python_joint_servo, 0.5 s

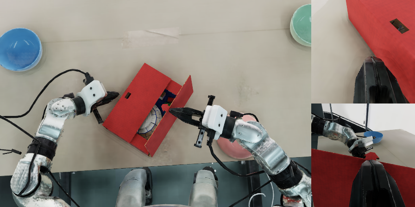R joints -22 -61 11 -31 63 18 31, 260 -36 199, 35 93 -7, 94 -35 4, 0. L joints -53 61 -59 27 -53 0 -48, 349 116 39, 36 -79 -51, -91 -42 2, 0. Camera 140 12 826, 22 -1 -98, -5 -100 0
right.servo_j([-0.389, -1.069, 0.195, -0.544, 1.100, 0.311, 0.549])
right.gripper.move(0.000)
left.servo_j([-0.923, 1.064, -1.030, 0.474, -0.932, -0.004, -0.832])
left.gripper.move(0.000)

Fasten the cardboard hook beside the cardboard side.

right.servo_j([-0.822, -0.805, 0.523, -0.327, 1.006, 0.609, 0.379])
left.servo_j([-0.907, 1.047, -0.962, 0.445, -0.899, -0.001, -0.832])
